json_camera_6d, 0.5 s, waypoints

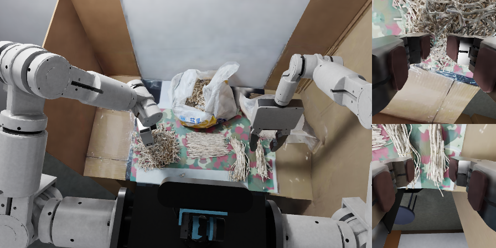R 314 94 1192, 1 58 81, 100 5 -5, 69. L -161 67 1270, -2 37 93, 23 90 -36, 36. Camera 1266, 2 -38 -93
{"right": {"position": [0.314, 0.094, 1.192], "rotation": [0.067, -0.812, 0.580, 0.998, 0.049, -0.047], "gripper": 0.069}, "left": {"position": [-0.161, 0.067, 1.270], "rotation": [0.973, -0.209, 0.101, 0.231, 0.904, -0.360], "gripper": 0.036}}

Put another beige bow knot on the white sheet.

{"right": {"position": [0.314, 0.094, 1.192], "rotation": [0.066, -0.811, 0.581, 0.998, 0.048, -0.047], "gripper": 0.069}, "left": {"position": [-0.161, 0.067, 1.270], "rotation": [0.973, -0.207, 0.102, 0.230, 0.904, -0.360], "gripper": 0.040}}
